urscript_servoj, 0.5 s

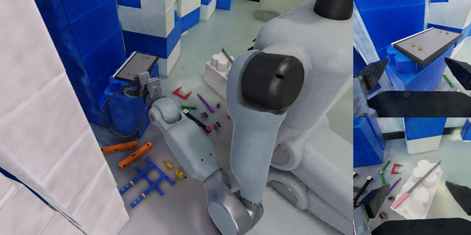R joints -97 48 69 105 27 -32 -46, 410 -458 358, 74 29 -60, 36 -93 -1, 101. L joints 80 -74 -32 -119 -11 25 8, 525 199 396, 94 -22 -26, -24 -97 -3, 101. Camera -143 566 1000, 50 -44 -75, -66 -75 0
servoj([-1.6880, 0.8394, 1.2053, 1.8364, 0.4704, -0.5535, -0.8089]) # right
rq_move(0) # right
servoj([1.3948, -1.2869, -0.5641, -2.0732, -0.2006, 0.4314, 0.1481]) # left
rq_move(0) # left

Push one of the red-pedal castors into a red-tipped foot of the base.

servoj([1.4487, -1.0930, -0.5128, -2.1420, -0.2613, 0.4716, 0.2566]) # left
